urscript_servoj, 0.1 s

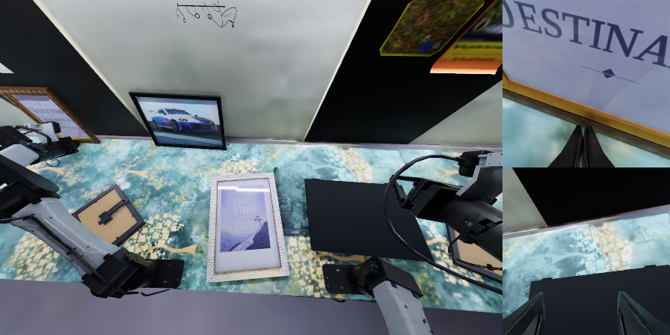R joints -24 33 49 -54 -18 -5, 206 -346 236, 81 -2 -59, -12 -98 -13, 59. L joints 52 154 126 -15 27 22, 464 794 16, 75 25 -61, 32 -95 0, 4. Camera 64 1 553, 48 2 -88, 2 -100 -1
servoj([-0.4221, 0.5839, 0.8513, -0.9406, -0.3129, -0.0789]) # right
rq_move(102) # right
servoj([0.9150, 2.6829, 2.2001, -0.2682, 0.4642, 0.3895]) # left
rq_move(245) # left

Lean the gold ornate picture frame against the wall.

rq_move(100) # right
servoj([0.9414, 2.6255, 2.1353, -0.2530, 0.4875, 0.4015]) # left
rq_move(247) # left
